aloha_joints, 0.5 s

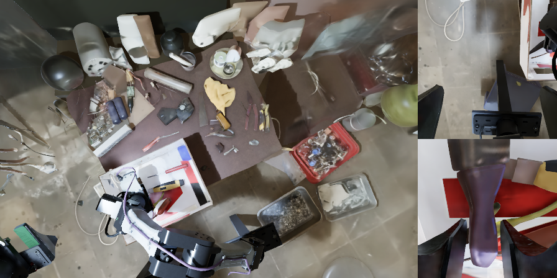R joints 50 129 83 -34 10 47, 273 98 37, 24 1 -97, 3 -100 -1, 30. L joints 12 85 111 -87 4 10, 275 271 405, 48 3 -87, 2 -100 -2, 87. Camera 267 -167 990, 16 -6 -99, -37 -93 0
[0.205, 1.486, 1.929, -1.512, 0.073, 0.168, 1.00, 0.873, 2.257, 1.453, -0.601, 0.176, 0.825, 0.34]

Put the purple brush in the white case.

[0.205, 1.486, 1.929, -1.512, 0.073, 0.168, 1.00, 0.886, 2.279, 1.455, -0.578, 0.189, 0.835, 0.00]
